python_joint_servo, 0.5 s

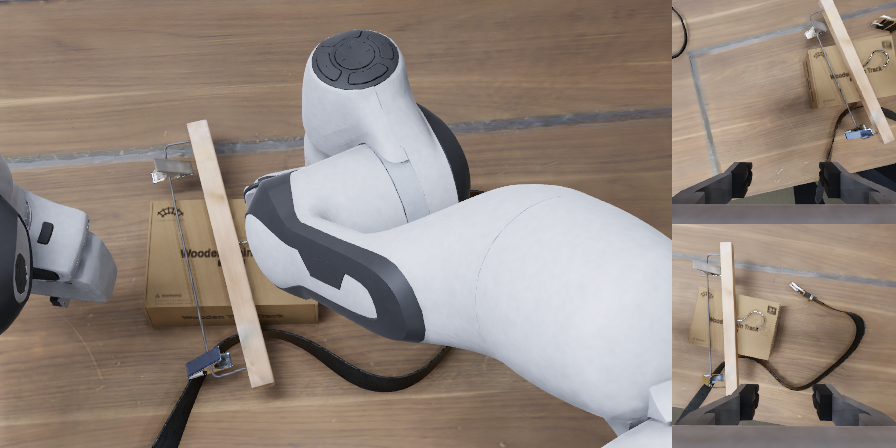R joints 21 11 0 -123 0 134 57, 526 -56 219, 0 0 -100, 15 -99 0, 46. L joints 11 0 -8 -139 0 139 62, 484 276 215, 0 0 -100, -23 -97 0, 58. Camera 41 2 1149, 47 -4 -88, -9 -100 0
right.servo_j([0.358, 0.194, -0.002, -2.154, 0.000, 2.346, 0.991])
right.gripper.move(0.046)
left.servo_j([0.191, 0.006, -0.132, -2.425, 0.000, 2.427, 1.074])
left.gripper.move(0.058)

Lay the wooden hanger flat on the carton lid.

right.servo_j([0.354, 0.196, 0.004, -2.151, 0.003, 2.344, 0.993])
right.gripper.move(0.045)
left.gripper.move(0.060)
